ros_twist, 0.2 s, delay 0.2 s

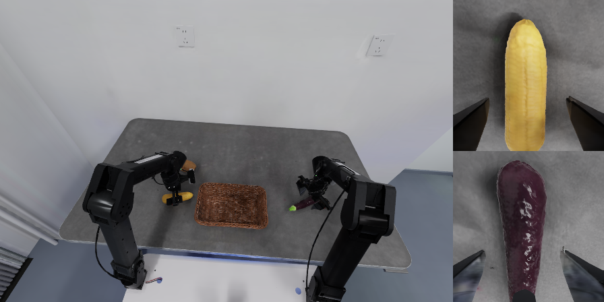R 342 -330 37, -1 1 -100, -86 -50 1, 68. L 306 242 36, -1 1 -100, -95 -30 1, 73. Camera -111 9 799, 68 4 -73, 9 -100 3

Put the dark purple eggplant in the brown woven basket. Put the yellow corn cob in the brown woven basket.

right_twist: {linear: {x: 0.001, y: 0.000, z: -0.007}, angular: {x: 0.00, y: -0.01, z: 0.01}}
right_gripper: {position: 0.008}
left_twist: {linear: {x: -0.002, y: 0.001, z: -0.006}, angular: {x: 0.00, y: 0.00, z: 0.00}}
left_gripper: {position: 0.013}
